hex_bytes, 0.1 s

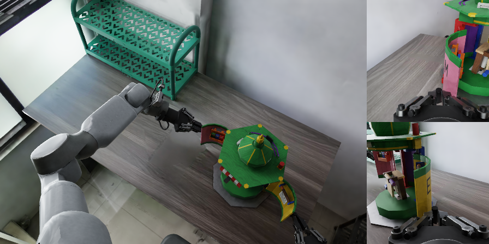R 355 966 234, -18 34 92, 98 0 19, 11. L 78 965 546, 86 49 -14, -16 0 -99, 11. Camera 1073, 0 86 52, 100 0 0

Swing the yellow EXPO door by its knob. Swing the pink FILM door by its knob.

8007FD7FD800800800FFF7FF8047FF800800800FFF
